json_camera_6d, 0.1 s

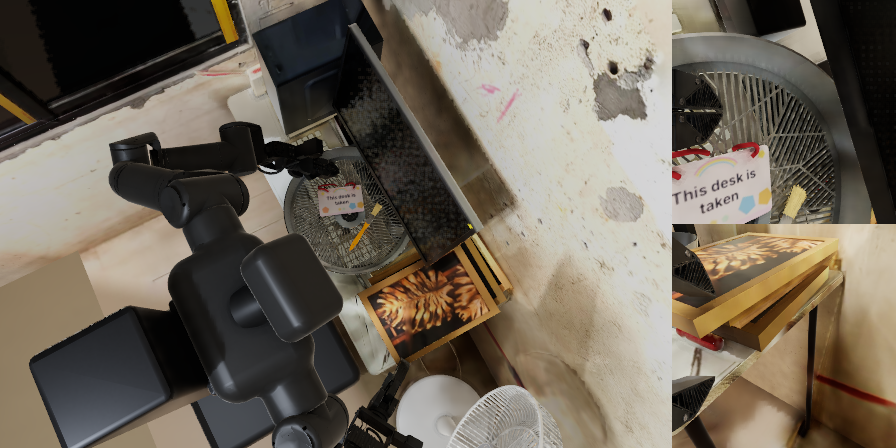R 167 391 1357, 43 -51 75, -34 68 66, 73. L -6 -155 1495, 71 13 69, 4 97 -22, 4. Camera 1475, 0 -22 -98
{"right": {"position": [0.167, 0.391, 1.357], "rotation": [0.840, 0.530, -0.116, -0.336, 0.675, 0.656], "gripper": 0.073}, "left": {"position": [-0.006, -0.155, 1.495], "rotation": [0.703, -0.184, -0.687, 0.039, 0.974, -0.221], "gripper": 0.004}}

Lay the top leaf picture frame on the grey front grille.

{"right": {"position": [0.168, 0.391, 1.353], "rotation": [0.854, 0.509, -0.106, -0.266, 0.604, 0.751], "gripper": 0.063}, "left": {"position": [-0.006, -0.155, 1.495], "rotation": [0.703, -0.184, -0.687, 0.039, 0.974, -0.222], "gripper": 0.003}}
